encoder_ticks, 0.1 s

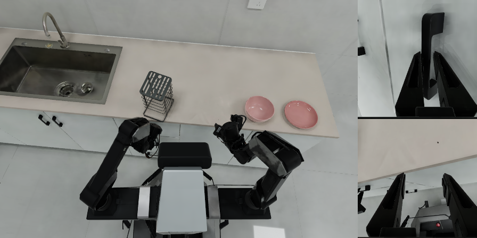R joints 33 104 -19 -46 -17 46, 322 -198 76, 79 14 -60, -18 -88 -44, 41. L joints -35 153 -46 -57 35 -110, 399 184 -130, 73 19 -66, 68 -7 73, 13. Camera -134 22 988, 48 -2 -88, -1 -100 2
2426,3229,1835,1528,1858,2569,41,1646,3791,1529,1397,2444,792,13

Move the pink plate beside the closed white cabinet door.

2375,3199,1858,1528,1864,2606,41,1651,3797,1526,1387,2440,795,26
